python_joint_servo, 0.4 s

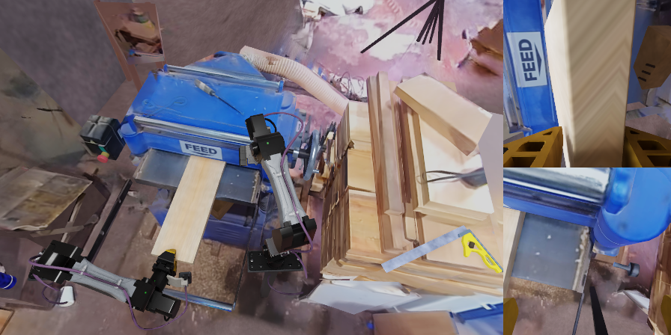R joints 16 78 97 -84 8 14, 274 -348 1072, 45 -3 -89, -1 -100 3, 93. L joints -110 128 83 -44 -73 0, 13 -30 846, 90 -33 -30, -29 9 -95, 34. Camera -287 -276 1894, 54 -4 -84, -4 -100 2
right.servo_j([0.271, 1.360, 1.695, -1.460, 0.146, 0.242])
right.gripper.move(0.093)
left.servo_j([-1.916, 2.234, 1.451, -0.767, -1.266, 0.007])
left.gripper.move(0.034)

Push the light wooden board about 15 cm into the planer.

left.servo_j([-1.821, 2.154, 1.346, -0.464, -1.250, 0.299])
left.gripper.move(0.028)
